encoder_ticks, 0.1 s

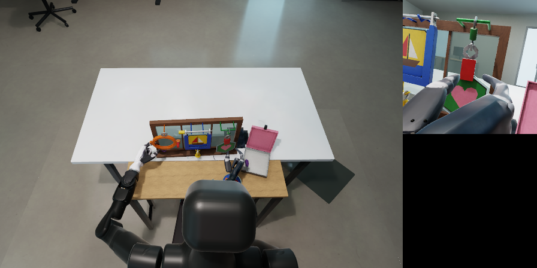R joints -21 9 18 5 -9 7 -55, 514 -104 175, 89 35 29, 31 -94 15, 36, tips 2 88 169, 1 142 182, -12 97 120, -32 101 120, -51 103 118. L joints -25 44 -22 14 -45 -1 -1, 533 268 148, 31 -95 8, 95 31 0, 28, tips -13 109 156, -14 161 161, 5 116 106, 20 117 104, 41 119 104. Camera -81 41 1200, 56 1 -83, 3 -100 1
1815,2152,2249,2105,1950,2130,1418,36,2,88,169,1,142,182,-12,97,120,-32,101,120,-51,103,118,1758,2547,1803,2211,1532,2034,2034,28,-13,109,156,-14,161,161,5,116,106,20,117,104,41,119,104

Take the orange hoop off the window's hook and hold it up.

1815,2152,2249,2105,1950,2130,1418,42,2,88,168,1,142,182,-12,97,120,-32,101,120,-51,103,118,1752,2548,1800,2209,1535,2040,2037,34,-13,110,155,-14,160,161,5,116,106,20,117,104,41,119,104
